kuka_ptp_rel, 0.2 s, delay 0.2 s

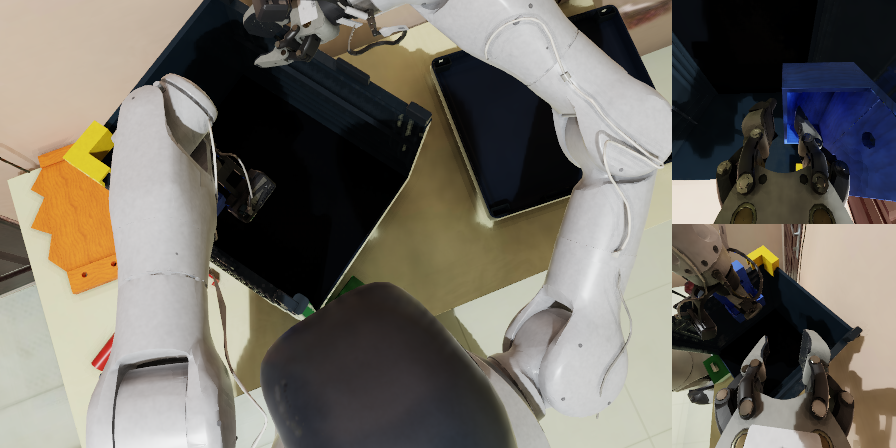R joints 38 -50 -16 -65 34 -48 52, 550 -109 442, 23 83 -50, 96 -28 -3, 44. L joints -63 -104 71 -67 73 -46 61, 481 61 304, 8 8 -99, -43 90 4, 23. Camera 169 -7 1166, 16 -10 -98, -51 -86 0

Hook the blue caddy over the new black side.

R: GRIP(44.6)
L: PTP_REL {A1 -2.61, A2 0.68, A3 0.10, A4 1.00, A5 1.19, A6 0.26, A7 3.14}
L: GRIP(23.9)
